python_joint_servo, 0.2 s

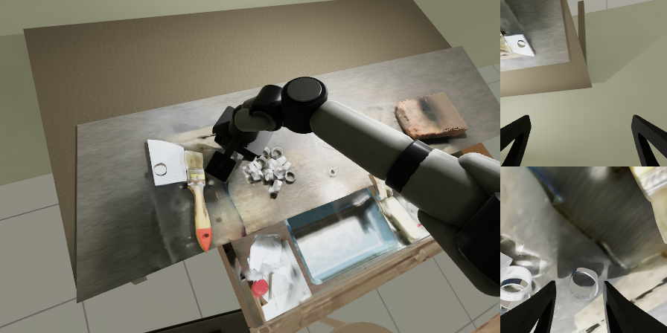R joints -51 22 -58 -62 -40 -19 -68, 529 -118 22, 4 -4 -100, 64 77 0, 39. L joints 50 82 115 -138 23 -66 -91, 282 244 336, 58 2 -82, 1 100 3, 89. Camera 248 45 579, 38 -29 -88, -22 -95 22
right.servo_j([-0.890, 0.379, -1.016, -1.086, -0.702, -0.334, -1.193])
right.gripper.move(0.039)
left.servo_j([0.880, 1.432, 2.008, -2.412, 0.395, -1.158, -1.596])
left.gripper.move(0.089)

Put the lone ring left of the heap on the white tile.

right.servo_j([-0.875, 0.361, -1.001, -1.056, -0.720, -0.355, -1.175])
right.gripper.move(0.040)
left.servo_j([0.882, 1.426, 2.011, -2.422, 0.391, -1.152, -1.590])
